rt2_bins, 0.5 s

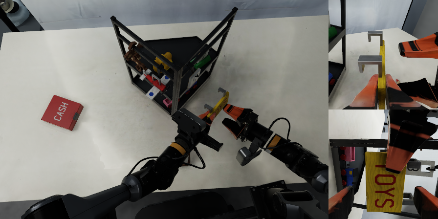R 257 -140 204, 68 70 -22, 17 14 98, 81. L 259 -89 212, 64 -72 -27, -68 -70 22, 8. Camera 73 59 874, 31 -2 -95, -8 -100 -1

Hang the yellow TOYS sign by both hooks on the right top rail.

0 136 137 124 128 128 128 47 128 128 128 128 128 128 255
